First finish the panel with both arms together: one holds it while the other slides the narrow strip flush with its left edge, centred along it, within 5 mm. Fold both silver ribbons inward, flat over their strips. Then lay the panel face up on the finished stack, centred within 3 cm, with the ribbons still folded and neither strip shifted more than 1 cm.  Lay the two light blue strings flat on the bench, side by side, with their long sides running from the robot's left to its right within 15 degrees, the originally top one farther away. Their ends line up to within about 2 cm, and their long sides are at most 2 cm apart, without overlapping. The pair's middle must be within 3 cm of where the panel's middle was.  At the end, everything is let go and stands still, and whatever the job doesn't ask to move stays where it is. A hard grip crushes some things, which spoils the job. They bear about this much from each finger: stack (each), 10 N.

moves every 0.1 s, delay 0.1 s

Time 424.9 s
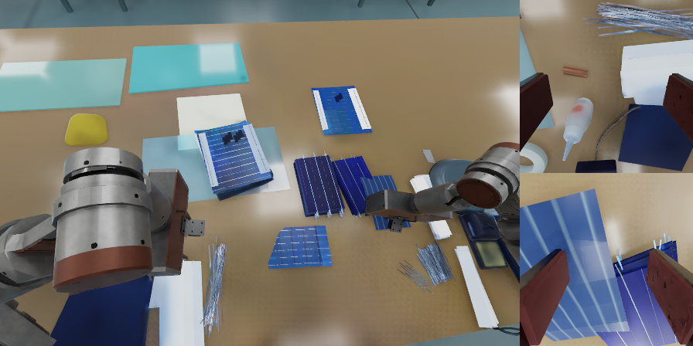C564 R595665302497598519400496505050e655618237 L468633276501600501504501400071e405599246

R527500501503486496500e521500491
R521500500502490496500e515499493
R512499500501494498500e509499496
R504500500e503500499
hold
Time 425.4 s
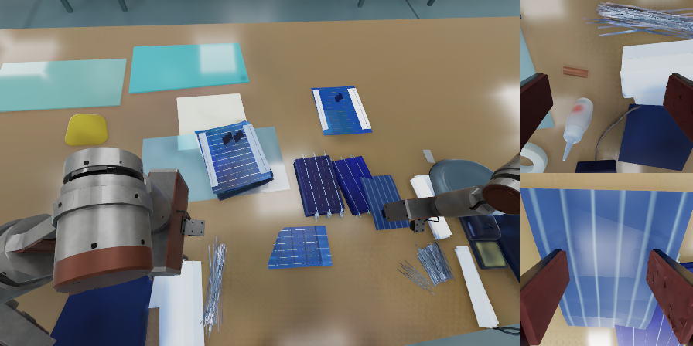C564 R604665302498598522401501488050e662617234 L468633276501600501504501400071e405599246

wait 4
R501501499
R500502499
R500502499e507495503
R500502498e508493504
R501502499
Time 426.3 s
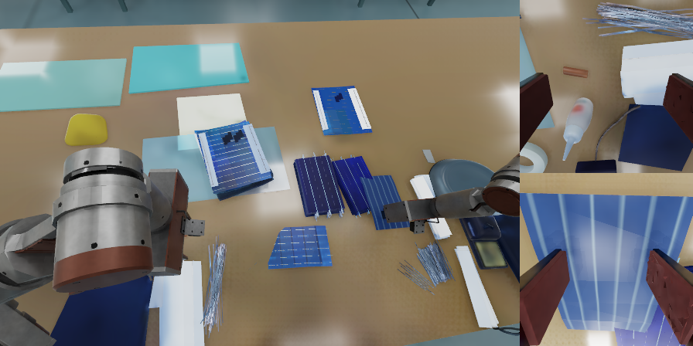C564 R604666301497598522401500488050e664617234 L468633276501600501504501400071e405599246

R501502499
hold
R501501499500501500500
R501501499e505495503
R500502499e506495504
